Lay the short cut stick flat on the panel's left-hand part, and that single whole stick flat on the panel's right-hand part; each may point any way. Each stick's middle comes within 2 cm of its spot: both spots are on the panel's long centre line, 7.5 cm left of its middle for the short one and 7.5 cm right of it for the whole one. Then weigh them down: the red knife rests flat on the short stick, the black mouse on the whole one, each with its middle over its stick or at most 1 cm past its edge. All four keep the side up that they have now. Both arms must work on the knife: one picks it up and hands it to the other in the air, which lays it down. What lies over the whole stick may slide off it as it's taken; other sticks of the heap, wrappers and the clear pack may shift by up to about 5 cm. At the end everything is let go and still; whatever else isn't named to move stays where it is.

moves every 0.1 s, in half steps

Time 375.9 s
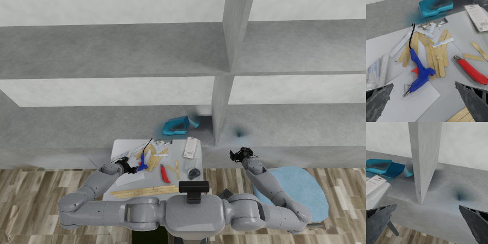C558 R583830406481555581597498524082e618761287 L412833380525582552592497460083e386727291

L530516504493494503460
L558532508487488505460
L601542518483484504460
L614548522480480506476
L632550524479480502489
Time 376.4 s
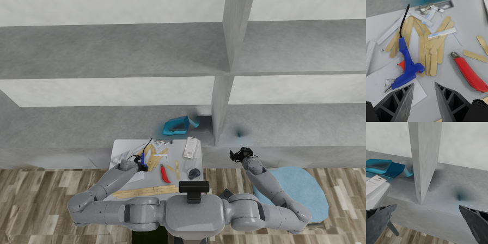C558 R583830406481555581597498524082e618761287 L428844381510591540597500475026e390745297

L629552526477480501500
L629554526478480499500
L627552527478480499500
L626554523475480501500
L626556523475480501500e608564589
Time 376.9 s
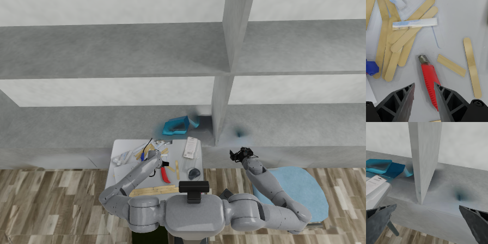C558 R583830406481555581597498524082e618761287 L454857386501598522600500493025e409773311

L626556521474480498500e613542592
L615554525475480501500
L602546522480482500500
L587538515482486498500
L545520508490492498500
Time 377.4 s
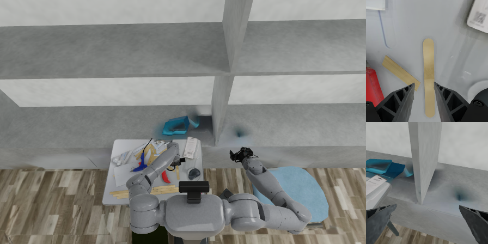C558 R583830406481555581597498524082e618761287 L481870390500600501600500510025e437781329

L516504503e513492515
Le496492507
L497500503
hold
hold
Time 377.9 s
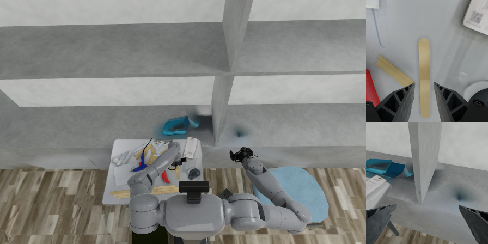C558 R583830406481555581597498524082e618761287 L483871390500600500599500511025e439780331

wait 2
L500518500
L500538500
L498540498
L498532498
L500520500
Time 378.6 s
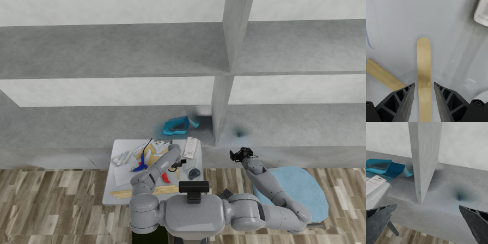C558 R583830406481555581597498524082e618761287 L483879390501600500599499511025e442780332

L500512500
L500508502e503490513
L500510502e503490513
L496506501500500502494
L494504499500500502494
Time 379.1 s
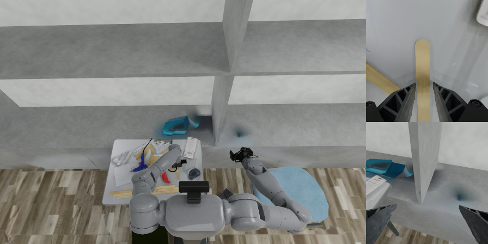C558 R583830406481555581597498524082e618761287 L483880391501600500599499511021e443779334

L497504495500500502489
L499504496500500502489
L499504496500500500491
L501504494500500500494
L501504494498500500494
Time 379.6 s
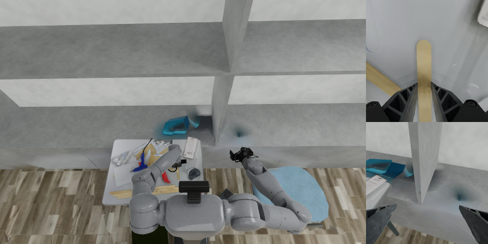C558 R583830406481555581597498524082e618761287 L483880391500600501599500511017e443779334

L499492494498500502504
L499480496
L502466498
L500458500
L500474500
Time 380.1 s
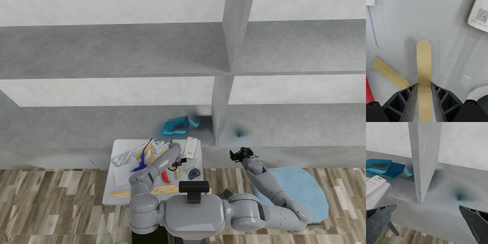C558 R583830406481555581597498524082e618761287 L483874391499600500599501511017e439779333

L500492500
hold
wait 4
L477494475
L453488451
L424488426
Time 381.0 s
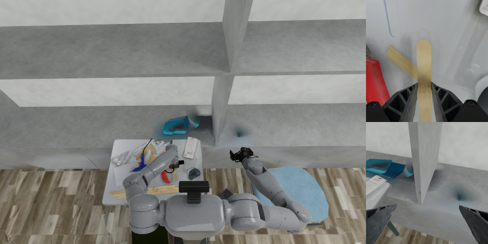C558 R583830406481555581597498524082e618761287 L477871384500600500599500511017e430778327

L412486414500498500500
L404492406
L404496404
L406506404500498500500
L405516408
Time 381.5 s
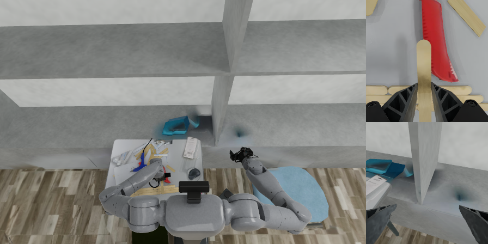C558 R583830406481555581597498524082e618761287 L454870361501600500599499513017e408772310

L430536434
L457550460
L483542482
L493528492
L502514500500498500514
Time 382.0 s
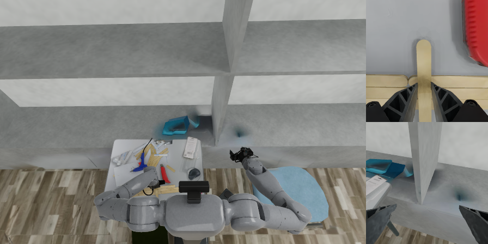C558 R583830406481555581597498524082e618761287 L446879354500600500599500513019e404770305

L502506500500498500508
hold
hold
hold
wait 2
L505474507500496500500
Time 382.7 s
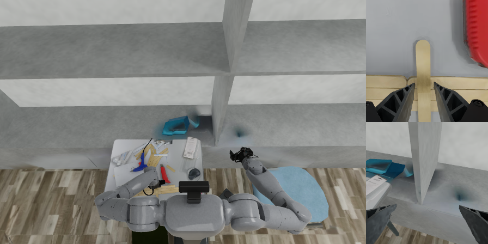C558 R583830406481555581597498524082e618761287 L447878354500600499599500515025e405771305

L509446514500492500500
L531440554502472500500
L553448587504452501500
L571460605505446497500
L571470605503444497500
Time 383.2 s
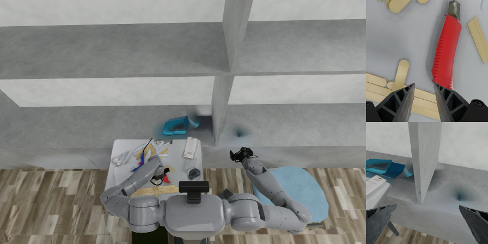C558 R583830406481555581597498524082e618761287 L455868367499600499590501544025e409774311

L571488605502442498500
L574502604502444498500
L562518583500454498500
L549526568500464498500e572504554
L523516538502482500500e536496534
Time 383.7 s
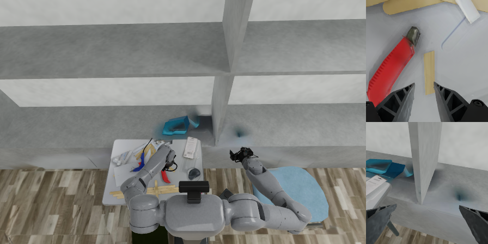C558 R583830406481555581597498524082e618761287 L471871389500600500560500580025e431781325

L507500516
L501498504
L501498504
L501498504
L501498504
hold
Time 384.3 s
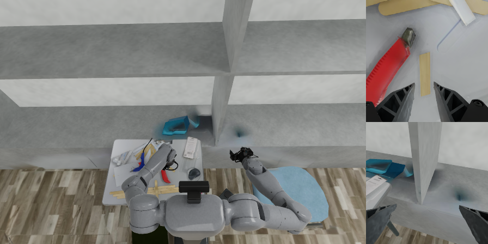C558 R583830406481555581597498524082e618761287 L471871390500600500560500580025e432781327

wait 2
L500518500
L500538500
L498542498
L498536498
L498522500
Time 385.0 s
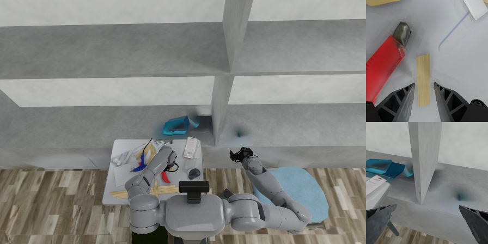C558 R583830406481555581597498524082e618761287 L472878390500600500560500580025e435781328

L496512499
L496510501
L498510502
L498506502500500500494
L498504500500500500494
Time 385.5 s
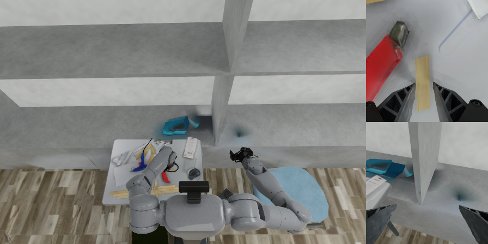C558 R583830406481555581597498524082e618761287 L472880391501600500560500580022e437782328

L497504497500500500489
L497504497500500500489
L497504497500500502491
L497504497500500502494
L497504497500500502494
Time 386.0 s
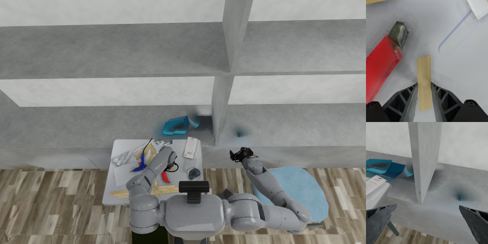C558 R583830406481555581597498524082e618761287 L472880391501600500560499580017e437782328

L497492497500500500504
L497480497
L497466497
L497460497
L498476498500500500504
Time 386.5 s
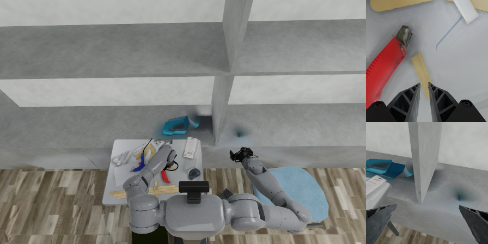C558 R583830406481555581597498524082e618761287 L472873391501600501560499580010e433781327

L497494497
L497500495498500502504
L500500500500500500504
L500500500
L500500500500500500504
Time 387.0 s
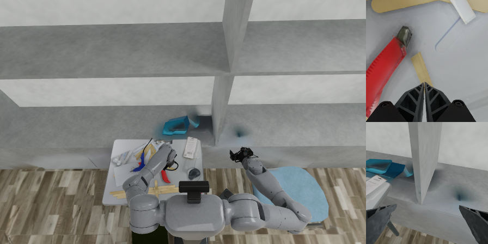C558 R583830406481555581597498524082e618761287 L472873391501600501560499580001e433781327

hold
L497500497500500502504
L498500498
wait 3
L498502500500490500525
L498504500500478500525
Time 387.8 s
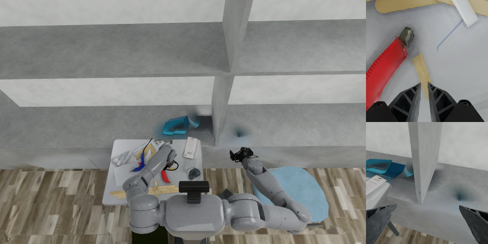C558 R583830406481555581597498524082e618761287 L471873391500600501556499583016e433781327

L500506498498474500515
L503506497498474500500
L504508499498474500500
L504510499498472498500
L505520497498480498500
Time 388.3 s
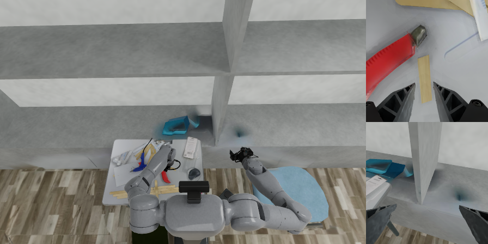C558 R583830406481555581597498524082e618761287 L471875391499600500535500594024e436782326

L503532497498488498500
L505528497498494500500
L502518498
L504512501
L502510502
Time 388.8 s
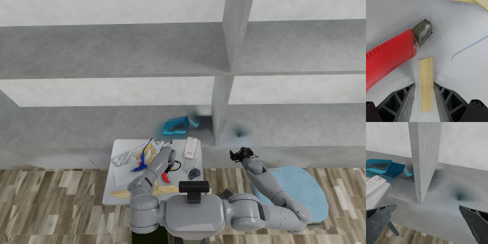C558 R583830406481555581597498524082e618761287 L471880391499600499531501595025e439783327

L502506502
L502506500
L502506498
L500506498
L500506498e493496503
L500506498
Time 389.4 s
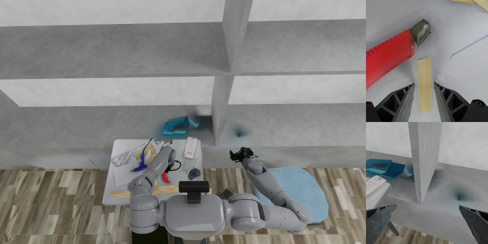C558 R583830406481555581597498524082e618761287 L471880391499600499531501595026e439783328

L500506498
L500506498
L500506498
L500506498
L500506498
L500506498
L500506498
L500506498500500498494
L500506498500500498494
L501504496500500498489
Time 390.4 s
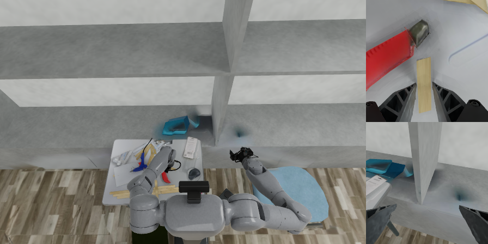C558 R583830406481555581597498524082e618761287 L471880391500600500532500595019e438783328

L501502496500500500489
L501502494500498500491
L501504496500500500491
L501504496500500500494
L501502496500500500494
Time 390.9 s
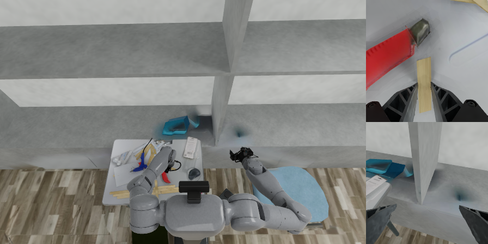C558 R583830406481555581597498524082e618761287 L471880391500600500531500595017e438783327

L499502496500500500504
L500504498
L500492498
L498482498
L500462500
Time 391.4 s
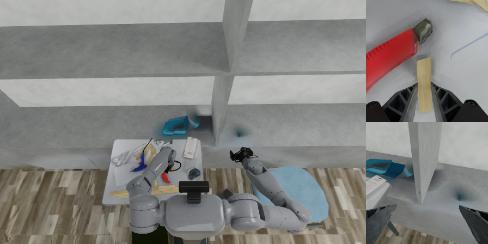C558 R583830406481555581597498524082e618761287 L471878390499600500531501595017e437783327

L499448504
L501464506
L501486506
L503496503
L503496503
L501494504
L501494504
L502496502
L502496502
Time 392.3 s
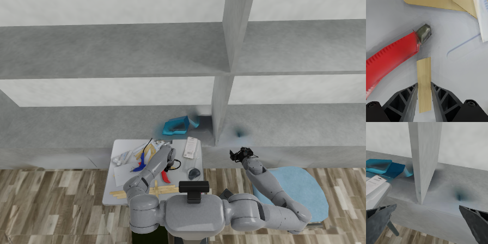C558 R583830406481555581597498524082e618761287 L471873390499600500531500595017e434782326

L501496504
hold
hold
hold
hold
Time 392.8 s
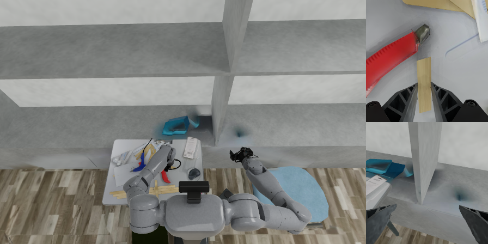C558 R583830406481555581597498524082e618761287 L471873391499600500531500595017e432781326

R469508491496500499470 L474496480500518500500
R441516481494498499470 L447492462500536500500
R400522470492496500482 L411496438498552502500
R387528465488498499500 L399494425498564502500
R373526464489496502500 L390494421500566502500
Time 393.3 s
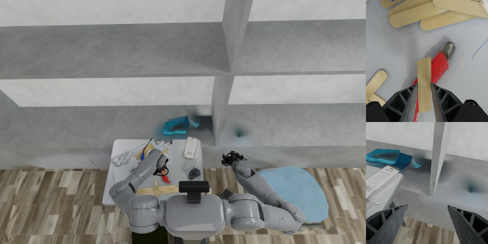C558 R565836399483562576597497524052e613768287 L455870379501600500568500573017e416776317

R372524466490496500500 L390496421500566502500
R372526466490496500500 L388498421500566502500
R370524468489496502500 L388500421500566502500
R372526466489496502500 L387506418499566504500
R372526466489496502500 L389510417499566504500
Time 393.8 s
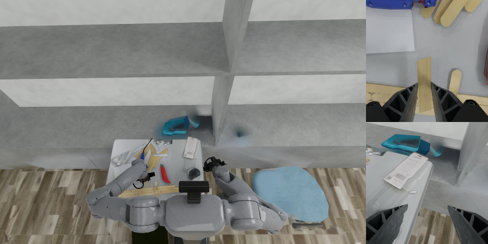C558 R535844390482570569596498527052e599782289 L428870361501600501598499519017e397761305

R372528466488496499500 L391512415498566502500
R372528466488498499500 L393514416495564503500
R372528466489498502500 L424532437495542503500
R373530464489496502500 L455548460498522502500
R375530465488496499500 L484542480498510500500
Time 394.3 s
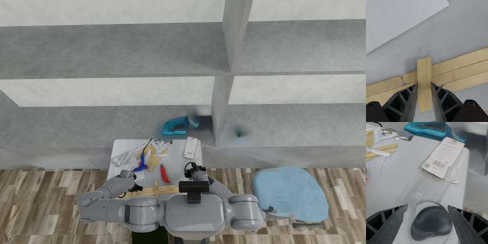C558 R506853381483578561596498529052e578794292 L409876348500600501598500480017e392752300

R375530465488496499500 L497530487
R373530464488498499500 L501516496500500500514
R375532465488498497500 L503506497500502500508
R373530464488496499500 L501504494
R423516479494498501500e443498518 L501502494e501496506
